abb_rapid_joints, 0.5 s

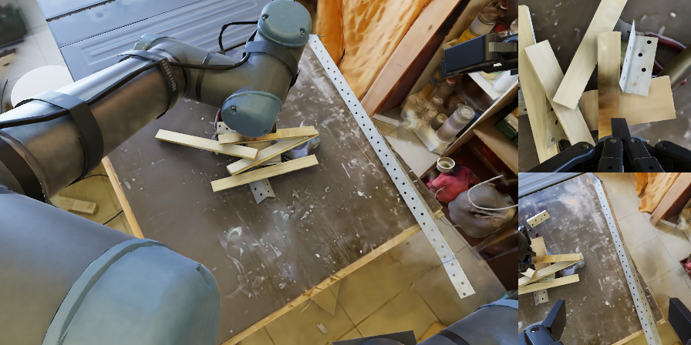R joints -73 -53 -112 -77 82 15, 369 -347 439, 49 -1 -87, -2 -100 -1, 88. L joints -117 -117 -94 -55 96 -121, 535 -111 106, 12 5 -99, 99 5 12, 1. Camera 91 -13 779, 43 -11 -90, -13 -99 6
T_ROB_R: MoveAbsJ [-73.3,-53.2,-111.7,-76.8,81.9,15.2], vmax, fine, tool0;
T_ROB_R: g_MoveTo 87.5;
T_ROB_L: MoveAbsJ [-117.2,-116.9,-93.6,-54.9,95.9,-120.7], vmax, fine, tool0;
T_ROB_L: g_MoveTo 0.7;

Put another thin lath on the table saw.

T_ROB_L: MoveAbsJ [-116.9,-117.1,-94.1,-55.7,95.3,-119.8], vmax, fine, tool0;
T_ROB_L: g_MoveTo 36.4;
